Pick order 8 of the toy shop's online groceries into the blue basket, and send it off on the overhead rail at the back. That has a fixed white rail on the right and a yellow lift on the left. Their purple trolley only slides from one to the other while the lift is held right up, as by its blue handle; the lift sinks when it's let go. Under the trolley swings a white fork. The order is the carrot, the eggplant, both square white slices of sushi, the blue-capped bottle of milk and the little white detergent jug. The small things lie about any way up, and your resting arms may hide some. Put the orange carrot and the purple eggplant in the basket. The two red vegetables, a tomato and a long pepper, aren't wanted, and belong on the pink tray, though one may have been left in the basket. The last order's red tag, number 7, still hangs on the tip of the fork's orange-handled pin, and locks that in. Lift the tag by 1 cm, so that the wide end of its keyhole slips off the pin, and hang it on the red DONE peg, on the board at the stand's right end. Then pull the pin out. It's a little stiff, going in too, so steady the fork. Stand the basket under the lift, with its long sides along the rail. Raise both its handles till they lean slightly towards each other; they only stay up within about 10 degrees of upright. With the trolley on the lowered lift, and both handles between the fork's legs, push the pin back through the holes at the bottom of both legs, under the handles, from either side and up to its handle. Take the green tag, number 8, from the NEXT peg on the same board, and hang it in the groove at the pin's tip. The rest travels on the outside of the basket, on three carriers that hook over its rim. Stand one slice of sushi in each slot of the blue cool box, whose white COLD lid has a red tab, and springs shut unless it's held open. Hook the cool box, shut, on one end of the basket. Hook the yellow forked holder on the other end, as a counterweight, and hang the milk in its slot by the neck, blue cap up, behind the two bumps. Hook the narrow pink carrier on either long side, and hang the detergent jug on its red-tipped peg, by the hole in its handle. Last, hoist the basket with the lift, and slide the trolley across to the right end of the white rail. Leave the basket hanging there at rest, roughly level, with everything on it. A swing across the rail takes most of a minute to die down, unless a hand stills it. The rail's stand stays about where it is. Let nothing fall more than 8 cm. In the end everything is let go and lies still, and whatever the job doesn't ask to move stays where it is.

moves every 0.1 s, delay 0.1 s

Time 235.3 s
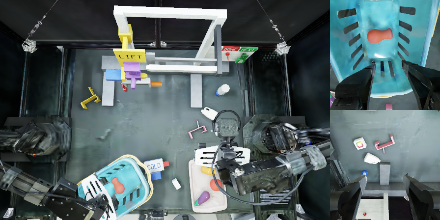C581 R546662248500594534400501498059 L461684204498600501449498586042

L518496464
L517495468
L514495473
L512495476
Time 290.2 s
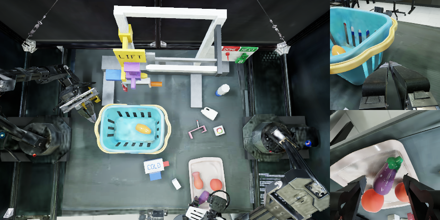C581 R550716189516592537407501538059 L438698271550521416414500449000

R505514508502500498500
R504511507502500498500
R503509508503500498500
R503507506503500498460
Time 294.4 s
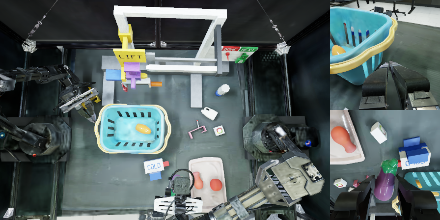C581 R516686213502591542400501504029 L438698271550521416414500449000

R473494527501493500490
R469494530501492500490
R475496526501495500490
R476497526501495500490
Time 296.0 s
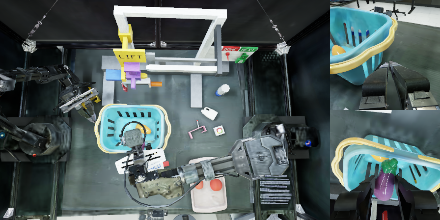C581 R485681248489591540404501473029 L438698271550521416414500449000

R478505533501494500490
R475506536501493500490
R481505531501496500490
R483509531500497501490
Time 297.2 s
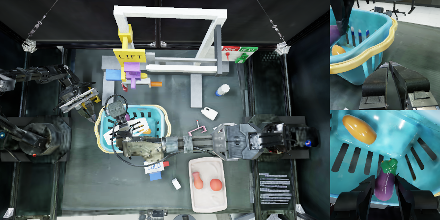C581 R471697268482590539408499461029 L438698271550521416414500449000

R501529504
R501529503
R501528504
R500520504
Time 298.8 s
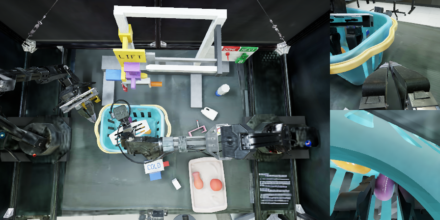C581 R471715268482590539408499460029 L438698271550521416414500449000

R501505504
R502505504
R502504504
R501504503
R501504503
R501504504
R502504504
R501505505
R501504504
R501505505
R502504505501500499514
R501504503501500499512
R501504503501500499510
R502504503
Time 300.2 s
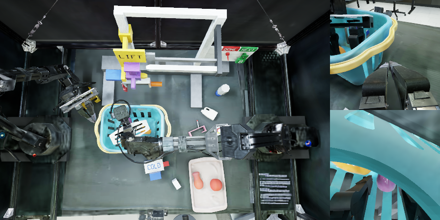C581 R471715268483590539408499460039 L438698271550521416414500449000

R501503504
R501504503
R501504504
R501504504
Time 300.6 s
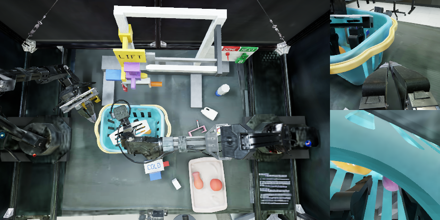C581 R471715268483590539408500460039 L438698271550521416414500449000

R501503503
R501504502
R501503501
R501503501
R501503502
R501502502
R501503501
R501503501
R501503502
R501503502
R501503501
R501502502
R500501502
R501503501
R501502501
R501502502
R501502501
R501494501 L501499501500502500500
R501486500 L501498501500503500500
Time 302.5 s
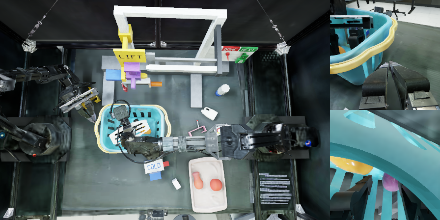C581 R471715268483590540408500460039 L438698271549521416414500449000

R501480500 L501497502500503500500
R499473500 L501498502500503500500
R497461500 L501499502
R495450499499500503500
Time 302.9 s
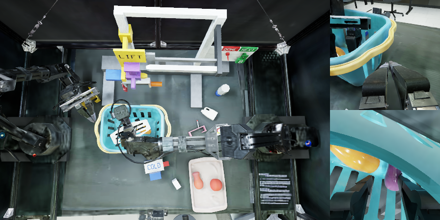C581 R473713269487591540408504461039 L438697271547521414412500452000

R494440499499500504500
R495437499499500505500
R495448500500500505500
R504450498501499506500
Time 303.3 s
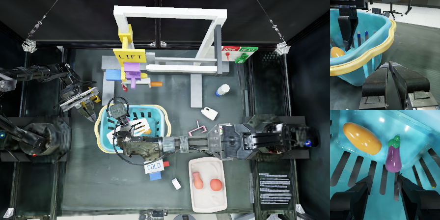C581 R473700269488591540408505461039 L438697271547521414412500452000

R513450496503499506500
R515452496503499506500
R524462493505499506500
R532471490507498506500
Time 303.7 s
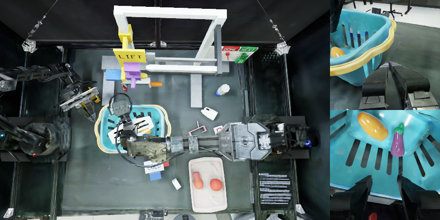C581 R478690270485589544408503462039 L438697271547521414412500452000

R535474486508497507500
R527478488506497506500
R523483490506497505460
R521487492507498505460
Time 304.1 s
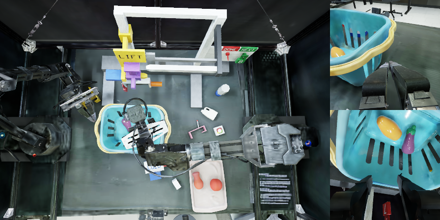C581 R489685268480584550408502460026 L438697271547521414412500452000

R520488491507498505474
R517489491506497504494
R513489493504498504500
R510490494503498504500
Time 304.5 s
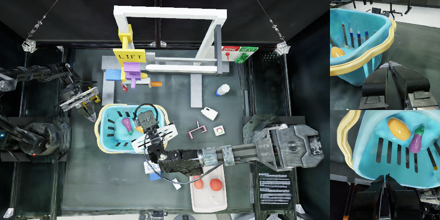C581 R495684266477580556409502459000 L438697271547521414412500452000

R509490494503499504500
R508490493503498503500
R508491492503498503500
R508492494503499503500
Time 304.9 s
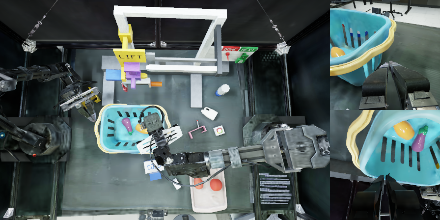C581 R498683266475577559409502459000 L438697271547521414412500452000

R506492493502499503500
R504493495
R502493495
R501493496
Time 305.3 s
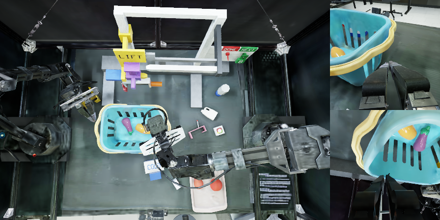C581 R499683266474576560409501459000 L438697271547521414412500452000

R500493495
R500493495
R500493496
R501494495
R501494495
R500493495
R500493495
R500493495
R500493495
R500493495
R499492495
R500493495
R500493495
R500493495
R500494495
R500493495
R500493495
R500493495
R500493495
R500493495
R500495496
R500496497
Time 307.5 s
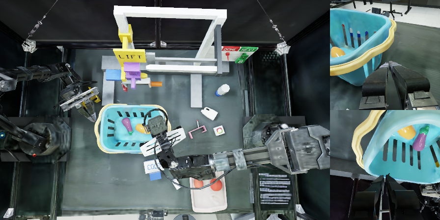C581 R499682265473576560409501459000 L438697271547521414412500452000

R500495497
R500496497
R500496498
R500495497
R500496497
R500496497
R500496497
R500496497
R500496497
R500496497
R500496497
R508497495504499502500
R515498493507498504500
R527500488512497506500
R535500485516496508500
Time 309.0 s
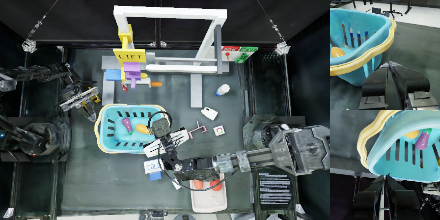C581 R504683264470570565409500459000 L438697271547521414412500452000

R540510482522496510500
R543519479528495512500
R531532479531495512500
R517542479531494511500
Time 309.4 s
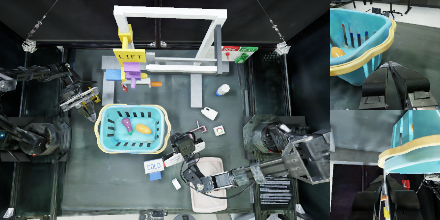C581 R516687259461548578410497457000 L438697271547521414412500452000

R501543485525496507500
R493539490519497504500
R493523496511499502500
R495510497505499501500
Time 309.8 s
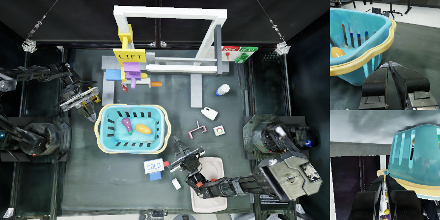C581 R517700254454522586412501452000 L438697271547521414412500452000

R498503497
R499502498
R500500498
R500501498
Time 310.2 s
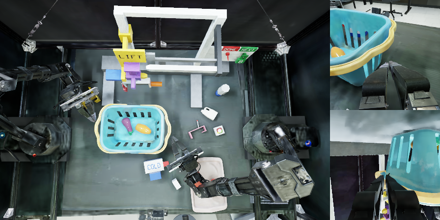C581 R516702254453520586412501452000 L438697271547521414412500452000

R500501498
R500501498
hold
hold
R500500498
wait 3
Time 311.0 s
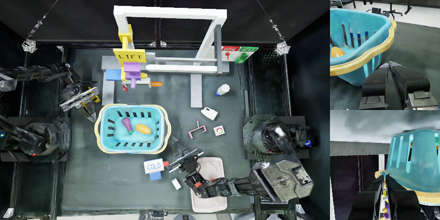C581 R516702253453519586412501452000 L438697271547521414412500452000

hold
R496503507 L504502492
R491505514 L508504484
R489507521 L510505477
R488508525 L510504474
R492498522498503502500 L506493481505505497500
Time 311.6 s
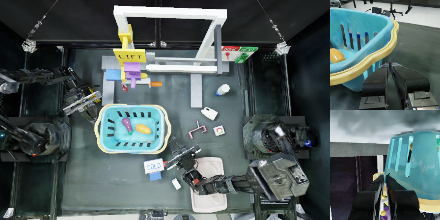C581 R513704258452519586413501451000 L442699266547521414412500452000

R496488515495505504500 L503483487511508495500
R500476509493507507500 L500474494516511492500
R502467505491508509500 L499471496517513492500
R501463504490509510500 L501471499518513491500
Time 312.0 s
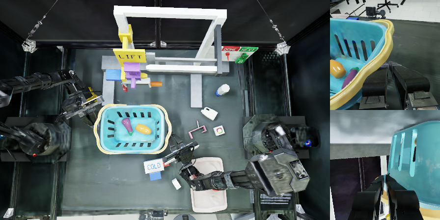C581 R513699260456522587410493457000 L442692262539532413408512463000

R499463505490510510500 L503472500518513491500
R496463506489511511500 L506474500519513491500
R493463505489512511500 L508474500519513491500
R489464505489512511500 L511475500519514491500
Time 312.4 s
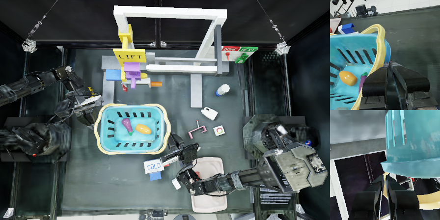C581 R512688260464528589408477470000 L444684262529548417406528482000

R487465506489512511500 L513475501518514491500
R483467505488511511500 L514477500518513491500
R480468506488511512500 L515478501519512491500
R477471506488511512500 L517479501519512491500
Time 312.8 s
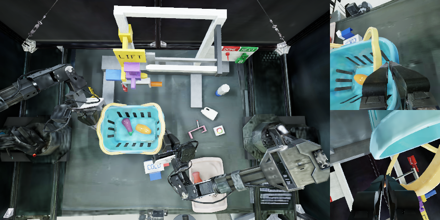C581 R506679260472536589408462486000 L447677262522562425408538505000

R476473506488511512500 L519481501519513491500
R475480507489511510500 L521482500519513491500
R475486506490510509500 L522483501519512490500
R484491506494506506500 L515488501513508493500
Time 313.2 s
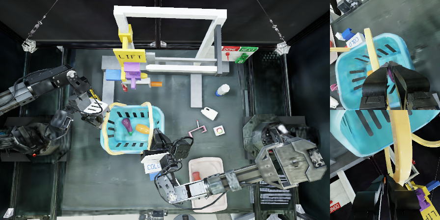C581 R497671261477545586414449504000 L453672261517576437414542528000

R488494506496505504500 L515490502512507493500
R489494504496504504500 L516490502512508493500
R489495505496504503500 L517490501512508493500
R491496506497504503500 L516491500510507494500
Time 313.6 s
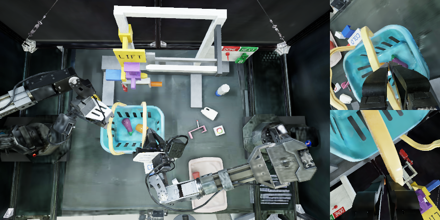C581 R494670260479548585417445511000 L458670261516583446420543542000

R492496506498503502500 L514493501509505494500
R493495506498502503500 L513494502508505495500
R494495506498502502500 L511495502506504496500
R496496505 L511494501506504496500
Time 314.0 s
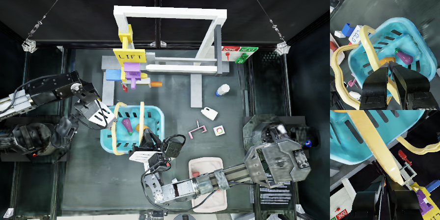C581 R491669260480550584419444515000 L461668261517586453424542550000

R497497506 L512496501506504496500
R499497506 L512496501506504496500
R499497506 L509496501504503497500
R499497505 L506497502
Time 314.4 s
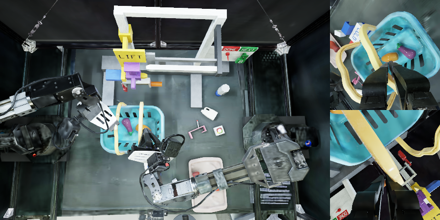C581 R491669261481550584419444515000 L463668261517589457427541555000

R499497505 L505498502
R499496506 L505498502
R499497506 L505498502
R498497504 L504497501
R499497503 L505497502
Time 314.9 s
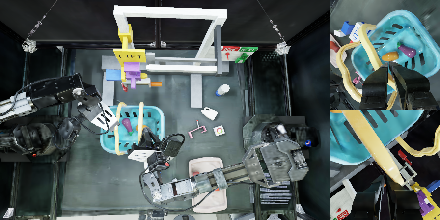C581 R491669261481550584419444516000 L463668261517589457428541556000

R499497503 L505497502
R499497503 L504498501
R499497503 L504498501
R499497502 L504498501
R499497503 L504498501
R499497502 L504498501
R499497502 L504498501
R499497502 L504498501
R499497502 L504498501
R499497502 L503498501
R499497502 L502499501
R499497501
